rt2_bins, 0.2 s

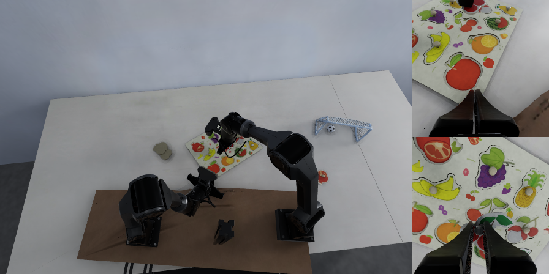R 337 -55 62, 9 5 -99, 84 -54 5, 11. L 191 14 16, 61 -41 -68, -55 -83 0, 0. Camera -98 40 976, 46 -1 -89, -3 -100 -1

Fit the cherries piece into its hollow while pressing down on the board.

0 129 127 120 128 129 131 255 128 128 128 128 128 128 255
